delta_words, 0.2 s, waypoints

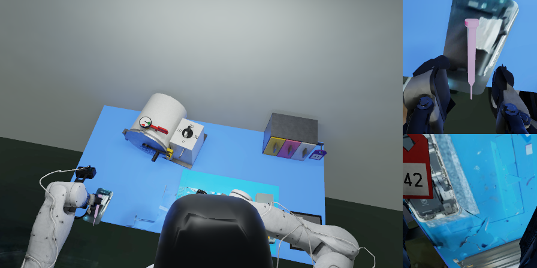R 79 1087 253, -16 97 19, 49 -9 87, 116. L -421 1104 298, 0 98 18, 100 0 -4, 40. Camera 1167, 1 87 48, 100 -1 0

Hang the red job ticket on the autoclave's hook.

R left 31 down 7 near 18 tipnear 5 cw 2 tipright 4 open 1 L right 0 tipaway 0
